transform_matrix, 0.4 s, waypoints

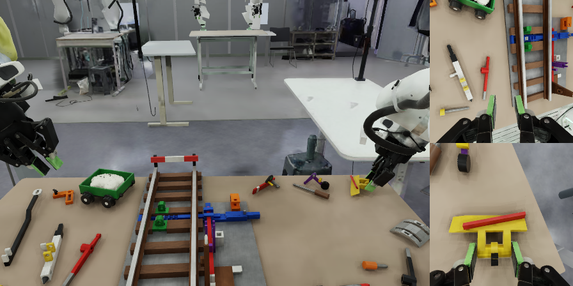R 719 -497 23, 15 37 -92, 93 -37 0, 46. L 451 310 240, 19 -42 -89, 1 -90 43, 26. Camera -108 -34 557, 90 1 -43, 1 -100 -1
right matrix: 0.335 0.931 0.147 0.719 0.855 -0.366 0.368 -0.497 0.396 0.002 -0.918 0.023; gripper: 0.046
left matrix: 0.983 0.010 0.186 0.451 0.088 -0.905 -0.417 0.310 0.164 0.426 -0.890 0.240; gripper: 0.026

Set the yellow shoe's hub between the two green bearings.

right matrix: 0.344 0.927 0.148 0.703 0.853 -0.375 0.363 -0.468 0.392 0.002 -0.920 0.057; gripper: 0.005
left matrix: 0.992 0.113 0.060 0.465 0.128 -0.883 -0.451 0.265 0.002 0.455 -0.891 0.254; gripper: 0.021
